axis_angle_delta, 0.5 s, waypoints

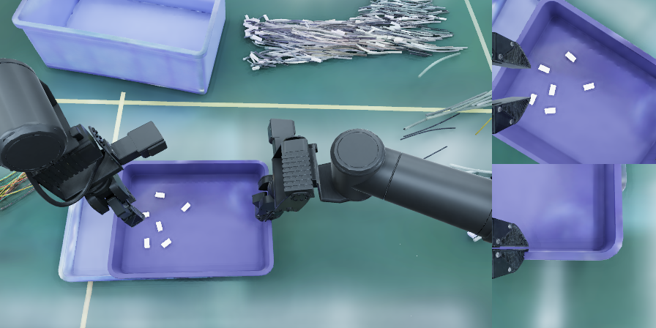R 394 -94 101, 0 13 -99, 0 -99 -13, 4. L 389 177 163, -1 -15 -99, -85 -52 8, 39. Camera 160 -8 872, 42 -5 -91, -3 -100 4

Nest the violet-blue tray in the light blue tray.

right position: -0.3 6.7 -0.1; rotation: 0.30 0.50 0.82 0.6; gripper: 0.0
left position: 1.2 6.4 0.0; rotation: 0.98 0.00 -0.21 4.8; gripper: 4.0
